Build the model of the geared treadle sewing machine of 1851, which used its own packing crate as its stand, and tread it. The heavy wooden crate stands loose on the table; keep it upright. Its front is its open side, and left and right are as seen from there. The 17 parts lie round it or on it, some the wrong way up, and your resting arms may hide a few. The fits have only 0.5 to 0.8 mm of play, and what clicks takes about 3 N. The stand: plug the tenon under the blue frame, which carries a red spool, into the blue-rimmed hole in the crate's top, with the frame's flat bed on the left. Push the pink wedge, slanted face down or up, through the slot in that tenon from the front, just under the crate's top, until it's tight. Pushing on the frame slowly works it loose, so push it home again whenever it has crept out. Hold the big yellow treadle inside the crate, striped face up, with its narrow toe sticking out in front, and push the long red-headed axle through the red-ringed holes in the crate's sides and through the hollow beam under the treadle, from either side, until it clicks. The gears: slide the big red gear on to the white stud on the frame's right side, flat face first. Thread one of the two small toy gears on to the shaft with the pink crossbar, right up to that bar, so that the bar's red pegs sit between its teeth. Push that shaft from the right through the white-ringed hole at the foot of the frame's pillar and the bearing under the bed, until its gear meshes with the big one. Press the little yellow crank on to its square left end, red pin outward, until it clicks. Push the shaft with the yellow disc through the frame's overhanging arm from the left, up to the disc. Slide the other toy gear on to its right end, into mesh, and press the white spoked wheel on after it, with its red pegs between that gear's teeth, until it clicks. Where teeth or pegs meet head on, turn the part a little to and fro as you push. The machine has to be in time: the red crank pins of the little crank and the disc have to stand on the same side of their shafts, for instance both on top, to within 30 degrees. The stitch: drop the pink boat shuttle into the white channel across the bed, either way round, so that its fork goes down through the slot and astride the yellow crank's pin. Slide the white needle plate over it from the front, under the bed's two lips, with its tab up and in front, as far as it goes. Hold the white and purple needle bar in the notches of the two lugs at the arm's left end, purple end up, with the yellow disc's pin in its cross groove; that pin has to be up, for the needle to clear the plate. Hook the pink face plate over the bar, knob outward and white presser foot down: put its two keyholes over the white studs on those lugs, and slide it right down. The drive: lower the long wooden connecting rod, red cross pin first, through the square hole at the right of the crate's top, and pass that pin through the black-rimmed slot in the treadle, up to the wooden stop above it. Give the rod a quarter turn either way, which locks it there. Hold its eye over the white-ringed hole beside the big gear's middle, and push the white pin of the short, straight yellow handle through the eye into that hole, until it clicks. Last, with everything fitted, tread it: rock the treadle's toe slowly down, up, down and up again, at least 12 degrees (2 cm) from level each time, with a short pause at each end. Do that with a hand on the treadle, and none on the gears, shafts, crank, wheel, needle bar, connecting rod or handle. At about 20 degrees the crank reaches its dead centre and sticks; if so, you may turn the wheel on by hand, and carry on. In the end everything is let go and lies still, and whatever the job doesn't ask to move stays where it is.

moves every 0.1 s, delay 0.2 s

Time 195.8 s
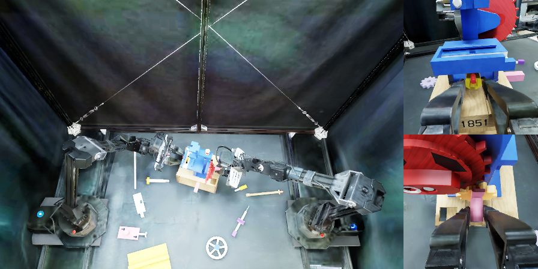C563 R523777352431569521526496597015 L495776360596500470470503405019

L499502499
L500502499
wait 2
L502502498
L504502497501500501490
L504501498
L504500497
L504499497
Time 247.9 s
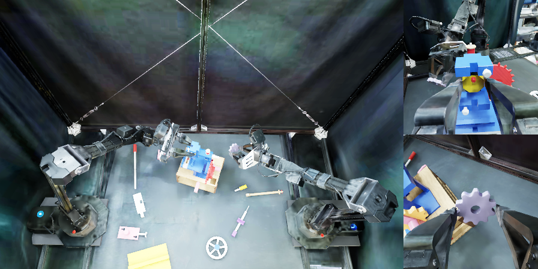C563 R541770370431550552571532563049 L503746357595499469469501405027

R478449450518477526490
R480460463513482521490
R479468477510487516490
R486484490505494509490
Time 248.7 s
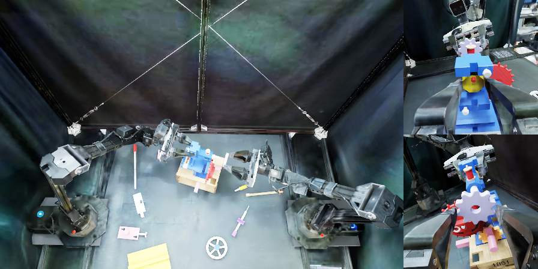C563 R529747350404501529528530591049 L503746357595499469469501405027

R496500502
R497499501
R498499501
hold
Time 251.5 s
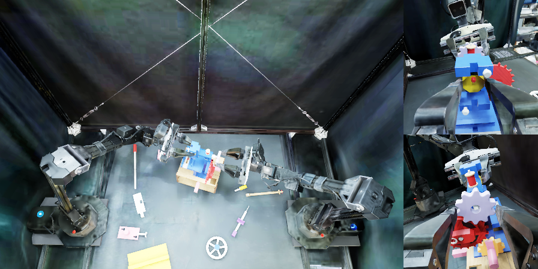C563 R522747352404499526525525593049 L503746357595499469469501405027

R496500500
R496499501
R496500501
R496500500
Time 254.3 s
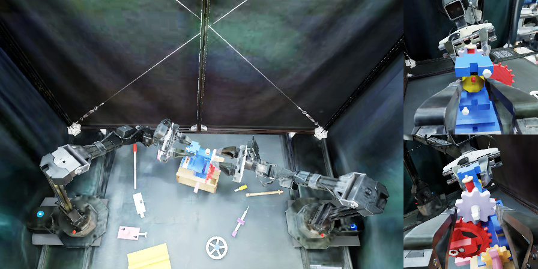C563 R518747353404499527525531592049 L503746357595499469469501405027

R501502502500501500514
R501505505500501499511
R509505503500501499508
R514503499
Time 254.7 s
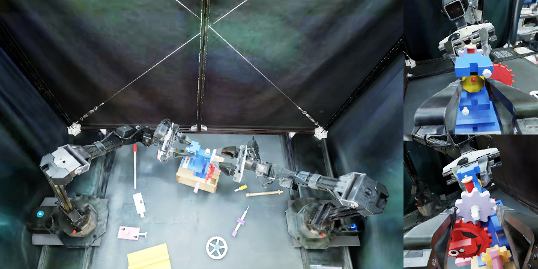C563 R518747354404499527525532591054 L503746357595499469469501405027

R517502497
R517500496
R513500496
R511499497
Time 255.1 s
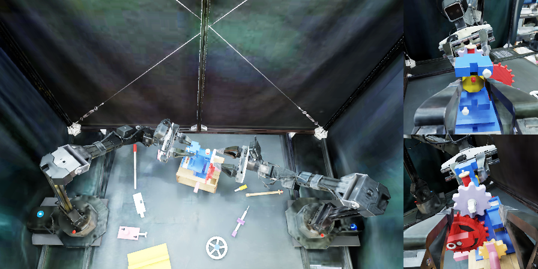C563 R521748353404499527526531592058 L503746357595499469469501405027

R510499497
R511498496
R511498496500500500500
R511498496
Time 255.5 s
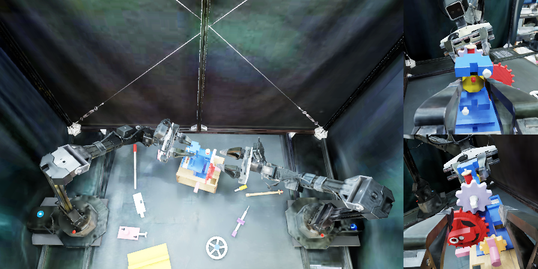C563 R523747352404499527525531592058 L503746357595499469469501405027

R508500498
R506502500
R505503500
R505503500
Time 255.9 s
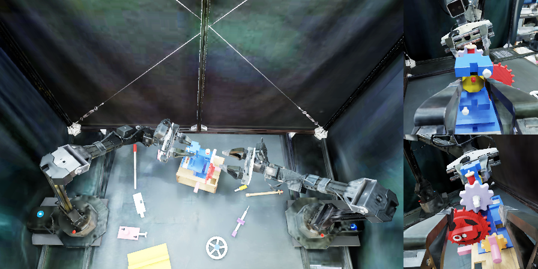C563 R525746351404498526524531592058 L503746357595499469469501405027

R505503500
R504502500
R503501500
hold
hold
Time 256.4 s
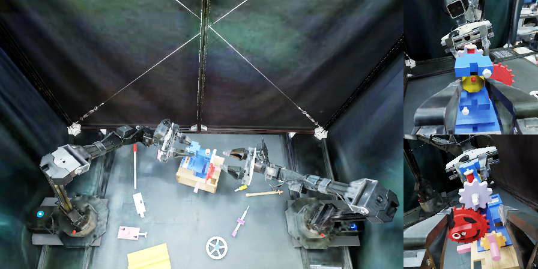C563 R526746351404499527525531592058 L503746357595499469469501405027

hold
hold
hold
R503516489494501490481
R506533478489502480481
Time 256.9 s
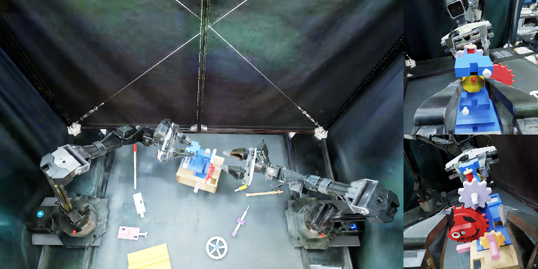C563 R526747351404499527525531592058 L503746357595499469469501405027

R495548468484503469489
R483554464481503463500
R478551455482502460500
R479547448484500458500
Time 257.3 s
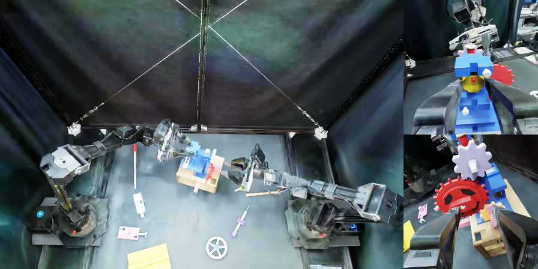C563 R527759344409528529538535585040 L503746357595499469469501405027

R483540439486498459500
R485533432487496461500
R489525428489493464500
R492520426491492466500
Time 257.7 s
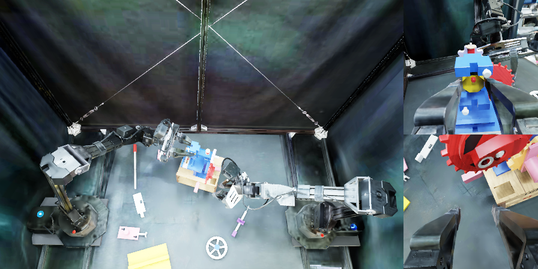C563 R522775326435573520555528579040 L503746357595499469469501405027

R497517426492490468500
R501515425493489469500
R506517428494489472500
R511520432495488474500
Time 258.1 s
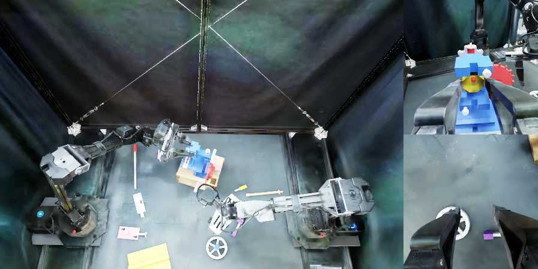C563 R521783301470595506557513581040 L503746357595499469469500405027

R510525454497492482500
R508527475499496489500
R503517491500499496500
R500506497
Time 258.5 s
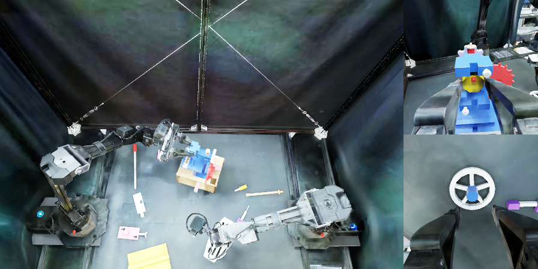C563 R525792281498600499550502586040 L503746357595499469469500405027

R499500498
hold
hold
hold
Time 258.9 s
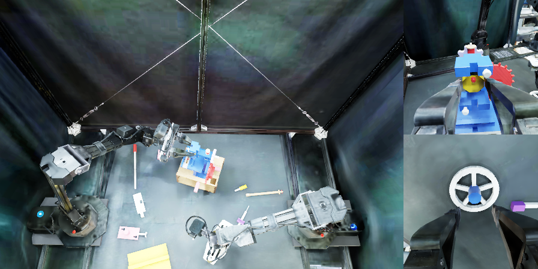C563 R525795280500600499550501586040 L503746357595499469469501405027

R499499498
R499499499
R499499499
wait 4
R499508501
R499514502501499500500
R500518502
R503518502
R504516502
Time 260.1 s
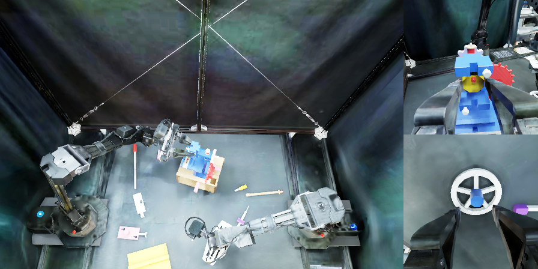C563 R524797280499600500550501587040 L503746357595499469469500405027

R504511502
R504510502
R505511501
R505512501
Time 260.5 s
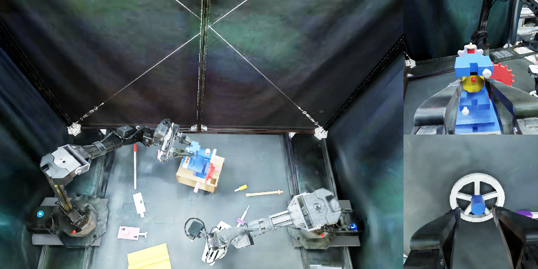C563 R524801280499600500550501587040 L503746357595499469469501405027

R505512501
R505511500
R505508500
R505505500
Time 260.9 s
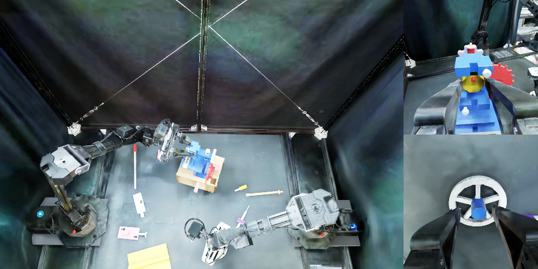C563 R524803280499600500550501587040 L503746357595499469469501405027

R505504501
R505504501
R505504501
R504503501
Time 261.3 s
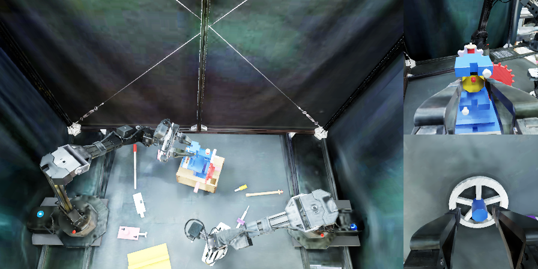C563 R524804279499600500549501587040 L503746357595499469469501405027

R503502501
R502501500
hold
hold
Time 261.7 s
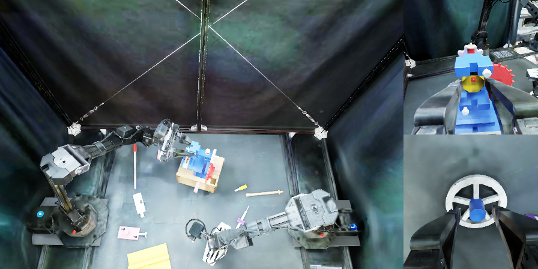C563 R525805280500600500549500587040 L503746357595499469469501405027

hold
R499499500500500500469
R499499500500500500469
R500500501500500500482
R500500500500500500491
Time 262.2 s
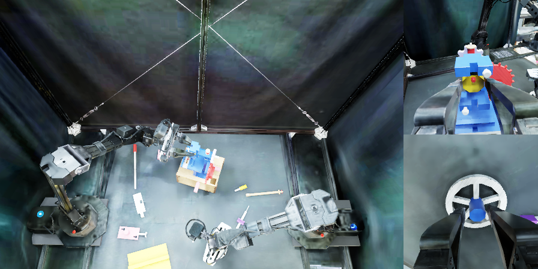C563 R525805280500600500549500587024 L503746357595499469469501405027

R499499500500500500491
R500500500500500500491
R500500500
R499482508499501502490
R499464516499502505490
R499444529499503513490
R501435540499503519490
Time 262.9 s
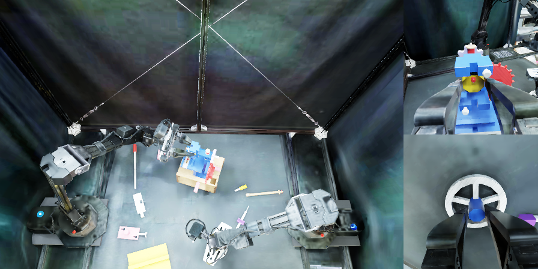C563 R526803280500600500549500587019 L503746357595499469469501405027

R508436547500502523490
R515440550501502525490
R523445550504502526490
R527448551506502527490
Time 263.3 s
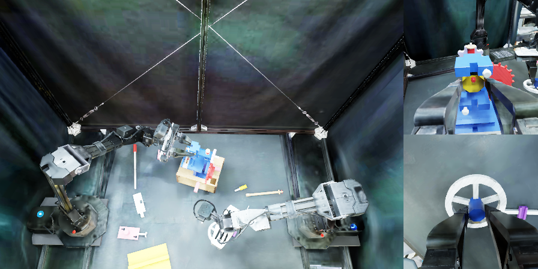C563 R527783293479598499550512586019 L503746357595499469469500405027

R529454554511503529490
R528459559514505531490
R521465565520507533490
R514468569524508534490
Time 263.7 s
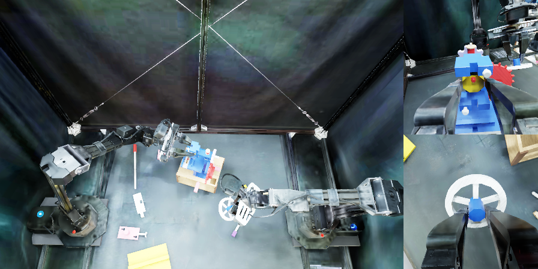C563 R536765312447585508546521586019 L503746357595499469469500405027

R502474570528506533490
R492477570530504532490
R486481556528499531490
R483483543526494529490
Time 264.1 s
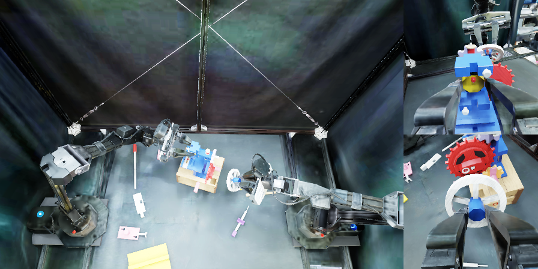C563 R539753336420550533545514588019 L503746357595499469469500405027

R480488522520488525490
R478491508515486521490
R486497501508491512490
R493501500503496505490
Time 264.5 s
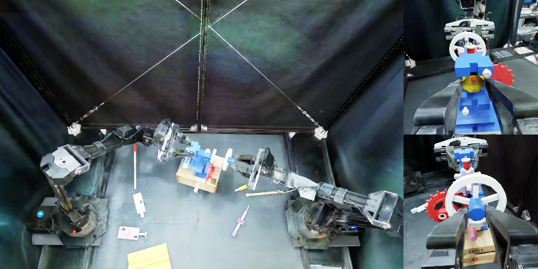C563 R533747350407508535535501594019 L503746357595499469469500405027

R498503502
R499503503
R500503503
R500503504
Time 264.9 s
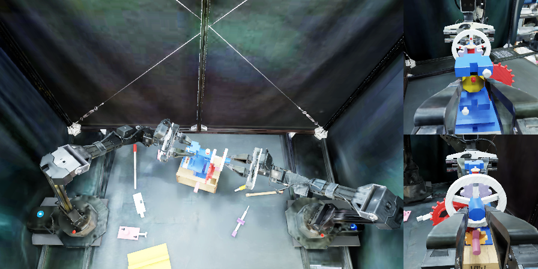C563 R530746349404500529529499596019 L503746357595499469469500405027

R500502503
R500501502
hold
hold
